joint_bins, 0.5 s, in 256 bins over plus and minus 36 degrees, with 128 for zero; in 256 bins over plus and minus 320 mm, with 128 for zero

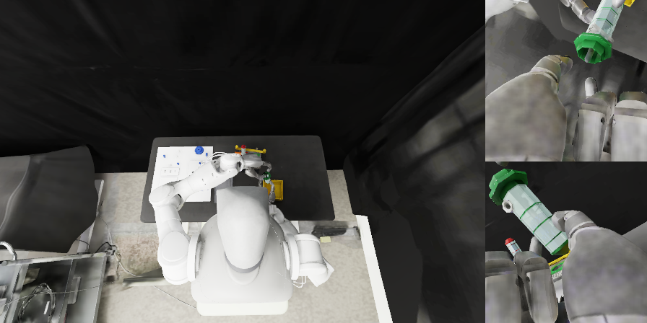R joints -4 -28 58 95 46 30 -10, 367 -141 177, 76 -20 62, -39 -90 18, 27, tips -40 -78 197, -39 -113 197, -19 -77 100, 0 -79 94, 19 -84 81. L joints 69 -27 18 96 -98 22 3, 377 -120 277, -31 -53 -79, 78 -61 11, 30, tips -44 79 196, -41 116 197, -17 76 101, 2 78 95, 22 81 85. Camera 48 -4 1268, 37 0 -93, -1 -100 -1

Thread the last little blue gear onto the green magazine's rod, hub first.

128 128 128 128 128 128 128 0 128 128 128 128 128 128 128 128 128 128 128 128 128 128 128 125 124 130 128 132 128 126 89 128 128 128 128 128 128 128 128 128 128 128 128 128 128 128
